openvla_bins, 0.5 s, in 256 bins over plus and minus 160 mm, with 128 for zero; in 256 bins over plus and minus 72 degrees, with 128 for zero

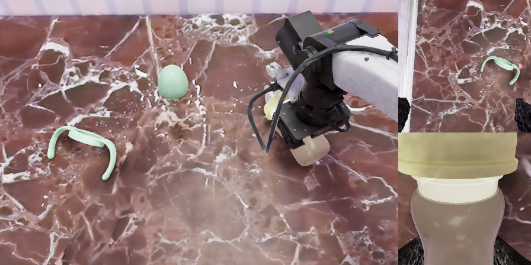R 182 5 783, 3 45 89, 89 -42 18, 59. L -344 -50 533, 2 -5 100, 100 -2 -2, 94. Camera 761, -2 -43 -90

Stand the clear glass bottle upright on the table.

66 147 112 169 117 139 130 133 129 130 127 128 129 255
